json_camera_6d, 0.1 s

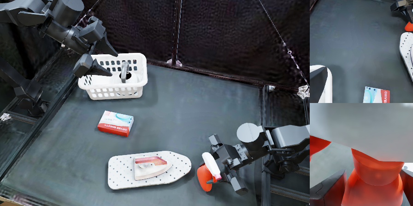R 162 221 700, -80 52 28, -26 -73 63, 49. L -132 -121 680, 75 46 47, -8 77 -63, 86. Camera 745, 0 -63 -78
{"right": {"position": [0.162, 0.221, 0.700], "rotation": [-0.534, -0.435, -0.725, -0.258, -0.733, 0.630], "gripper": 0.049}, "left": {"position": [-0.132, -0.121, 0.680], "rotation": [0.651, -0.435, -0.622, -0.083, 0.774, -0.628], "gripper": 0.086}}

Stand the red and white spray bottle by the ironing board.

{"right": {"position": [0.162, 0.221, 0.700], "rotation": [-0.534, -0.435, -0.725, -0.258, -0.733, 0.630], "gripper": 0.007}, "left": {"position": [-0.132, -0.121, 0.680], "rotation": [0.649, -0.437, -0.623, -0.083, 0.774, -0.628], "gripper": 0.086}}
